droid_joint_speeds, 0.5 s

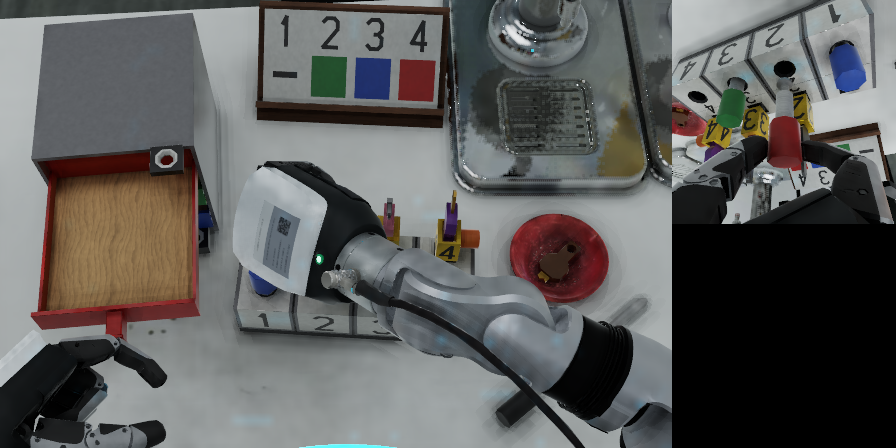R joints -48 -35 47 -19 -72 -16 45, 340 32 146, 45 -23 -86, 44 90 -1, 25, tips 11 112 168, 7 158 176, -1 112 105, -22 117 102, -41 128 102. L joints 52 48 34 -35 -24 6 -36, 190 163 166, 4 -96 -27, 95 13 -30, 40, tips 13 106 164, 20 168 177, 17 111 102, 38 117 97, 57 126 94. Camera -18 -4 843, 48 3 -88, 2 -100 -3

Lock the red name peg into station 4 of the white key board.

[-0.17, -0.34, -0.18, 0.36, 0.66, -0.58, -0.45, 0.92, 0.000, 0.000, 0.000, 0.000, 0.000, 0.000, 0.000, 0.000, 0.000, 0.000, 0.000, 0.000, 0.000, 0.000, 0.000, 0.00, 0.00, 0.00, 0.00, 0.00, 0.00, 0.00, 0.51, 0.000, 0.000, 0.000, 0.000, 0.000, 0.000, 0.000, 0.000, 0.000, 0.000, 0.000, 0.000, 0.000, 0.000, 0.000]
